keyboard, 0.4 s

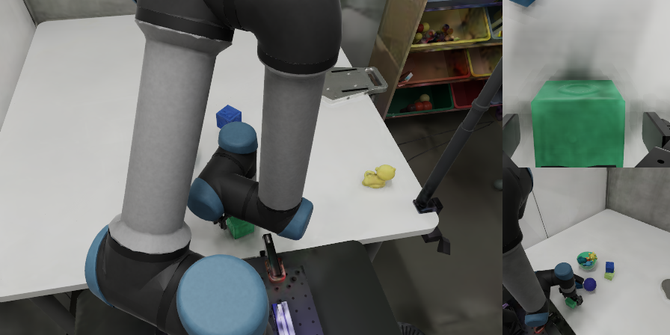R -23 826 532, 0 100 0, 90 0 45, 85. Camera 864, 0 76 65, 100 0 0

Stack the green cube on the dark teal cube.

> d1 r2 x57
